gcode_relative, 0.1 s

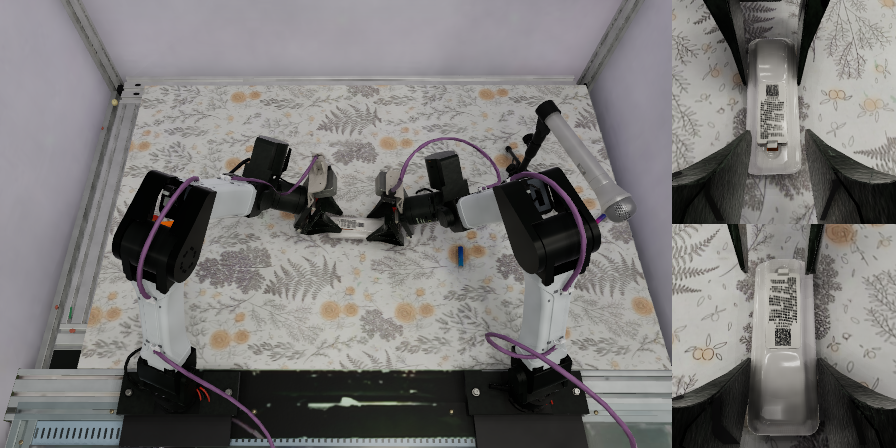R 335 -44 20, 3 93 -37, 100 -4 0, 46. L 334 25 53, -4 -93 -37, -100 4 1, 38. Camera -184 21 976, 48 1 -88, 0 -100 -1

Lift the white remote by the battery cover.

T1 G91 G1 X0.0 Y0.0 Z0.0 A0.0 B0.0 C0.0 S32.4
T2 G91 G1 X0.5 Y-0.2 Z-2.1 A0.0 B0.0 C0.0 S37.6
